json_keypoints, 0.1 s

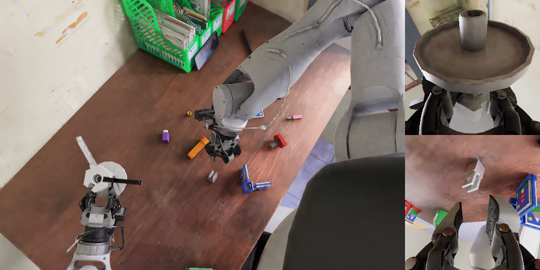R 263 -247 117, 4 34 -94, -78 -58 -24, 29. L 513 -65 223, 24 -96 16, 96 26 10, 28. Camera 229 -14 903, 12 -34 -93, -94 -34 0
{"right": {"points": [257.7, -287.1, 229.5, 282.2, -232.5, 122.6, 243.8, -261.1, 110.6]}, "left": {"points": [484.4, 50.2, 204.4, 536.5, -58.5, 226.0, 489.9, -71.0, 220.9]}}

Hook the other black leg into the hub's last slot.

{"right": {"points": [241.5, -323.5, 211.8, 264.1, -290.6, 95.9, 223.3, -319.7, 90.6]}, "left": {"points": [484.2, 50.1, 204.2, 522.8, -62.2, 224.5, 503.6, -67.4, 222.4]}}
